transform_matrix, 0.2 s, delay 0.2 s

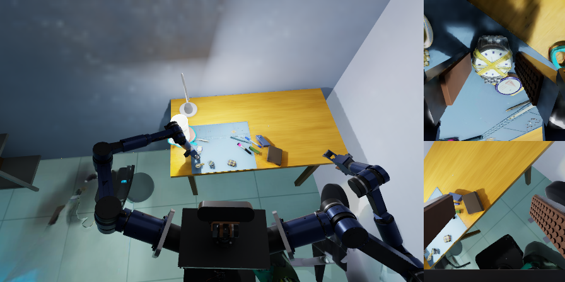R 318 -513 339, 54 0 -84, -56 -74 -36, 75. L 497 164 23, 20 -16 -97, 78 63 6, 47. Camera -151 23 1332, 50 3 -87, 2 -100 -2
right matrix: 0.625 -0.561 0.542 0.318 -0.668 -0.744 0.000 -0.513 0.403 -0.363 -0.840 0.339; gripper: 0.075
left matrix: -0.596 0.776 0.205 0.497 0.762 0.627 -0.161 0.164 -0.254 0.060 -0.965 0.023; gripper: 0.047

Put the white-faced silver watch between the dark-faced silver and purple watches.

right matrix: 0.625 -0.561 0.543 0.318 -0.668 -0.744 0.000 -0.513 0.404 -0.363 -0.839 0.339
left matrix: -0.596 0.776 0.204 0.497 0.762 0.627 -0.160 0.164 -0.252 0.060 -0.966 0.023; gripper: 0.034
